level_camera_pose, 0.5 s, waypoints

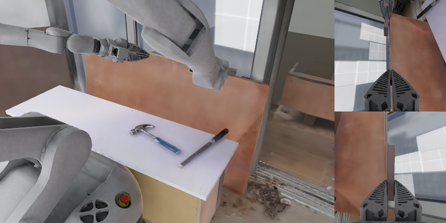R 224 457 1065, 30 33 90, 23 -94 26, 25. L -97 441 1207, 77 35 54, -23 93 -27, 2. Camera 747, 0 52 85, 100 0 0
R556614516530533590523406526025 L476610552577535554477593473002

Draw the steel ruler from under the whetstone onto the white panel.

R556614516530533590524406526022 L473611552576535555476593474000
